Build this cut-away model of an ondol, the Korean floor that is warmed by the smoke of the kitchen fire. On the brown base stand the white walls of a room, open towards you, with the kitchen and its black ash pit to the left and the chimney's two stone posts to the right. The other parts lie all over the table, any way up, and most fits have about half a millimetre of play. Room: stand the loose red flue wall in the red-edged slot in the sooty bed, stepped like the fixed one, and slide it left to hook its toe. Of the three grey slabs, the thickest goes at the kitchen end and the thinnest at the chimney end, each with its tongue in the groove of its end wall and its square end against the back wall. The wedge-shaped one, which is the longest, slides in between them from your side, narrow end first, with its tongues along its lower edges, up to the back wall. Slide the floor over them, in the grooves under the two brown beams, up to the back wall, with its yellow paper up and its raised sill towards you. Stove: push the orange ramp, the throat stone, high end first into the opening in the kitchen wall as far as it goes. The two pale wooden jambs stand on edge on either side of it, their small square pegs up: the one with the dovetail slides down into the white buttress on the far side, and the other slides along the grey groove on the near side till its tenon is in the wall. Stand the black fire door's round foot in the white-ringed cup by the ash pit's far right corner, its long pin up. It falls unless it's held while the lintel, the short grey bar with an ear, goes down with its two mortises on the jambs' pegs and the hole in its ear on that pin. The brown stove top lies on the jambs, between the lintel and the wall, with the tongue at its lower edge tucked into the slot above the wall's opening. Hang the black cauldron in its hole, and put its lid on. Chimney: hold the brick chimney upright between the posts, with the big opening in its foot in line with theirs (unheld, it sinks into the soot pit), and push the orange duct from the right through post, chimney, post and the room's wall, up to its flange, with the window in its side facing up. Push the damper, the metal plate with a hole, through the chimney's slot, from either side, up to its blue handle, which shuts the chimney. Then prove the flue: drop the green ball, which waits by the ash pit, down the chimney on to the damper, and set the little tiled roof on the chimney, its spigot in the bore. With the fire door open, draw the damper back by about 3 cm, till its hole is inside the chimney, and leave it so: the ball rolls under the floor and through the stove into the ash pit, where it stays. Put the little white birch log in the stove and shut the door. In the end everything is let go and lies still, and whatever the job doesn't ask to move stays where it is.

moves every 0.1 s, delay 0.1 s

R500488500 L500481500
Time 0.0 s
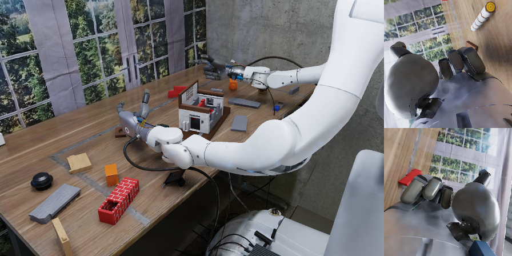C528 R509590570413483454548451427095e648576519 L457600490520486597419553524095e548576376

R500476500 L500462500
R501469500 L499449499
R501470499 L500449498
R509476499505495496500 L504458492496506504500
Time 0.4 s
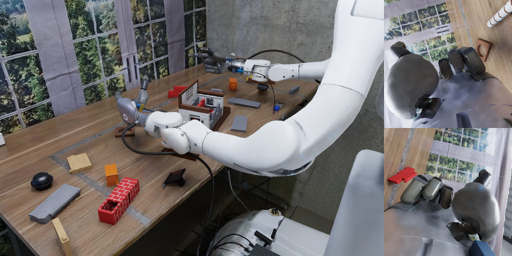C528 R509580571413483454548450427095e653573523 L457584491520486597419554524095e546572369

R518479499509489491500 L506465486492512507500
R524485501510488489500 L505476480489514507500
R525488499510488490500 L507483479488514507500
R526496496510487489500 L509490478487514507500
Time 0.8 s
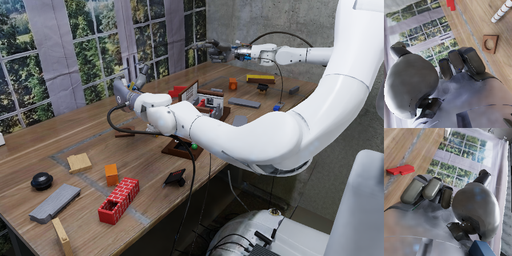C528 R517573570421501439553453430095e662565531 L461575484539502592420551533095e540563359

R528499496510487488500 L510494478487514506500
R529500497509488487500 L511496476487513505500
R530500496508489486500 L512496475486513505500
R532500495508489485500 L513497474485513504500
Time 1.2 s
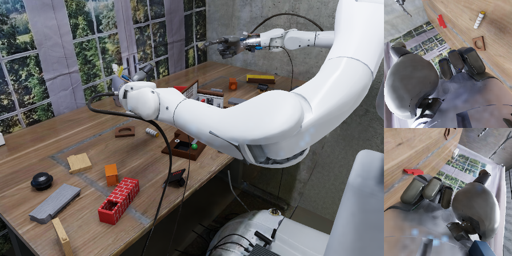C528 R528573568435523428557451434095e671552539 L467574475556521580424552539095e535550351

R533499494508489485500 L513498474485512504500
R534499495508489485500 L514496472485511504500
R535500494508489485500 L516497471484511504500
R536500494507490484500 L517498470483511503500
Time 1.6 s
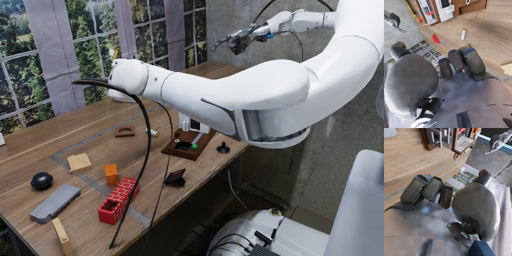C528 R542573565454543422556446437095e677537543 L473573464567539563429558540095e532538345

R536501494507491483500e510476501 L518499469483511502500e500477492
R536501493507492483500e509483499 L518499469483510502500e502482493
R534497493505493485500 L518497470484508502500
R521498496504495491500 L511497481490505502500
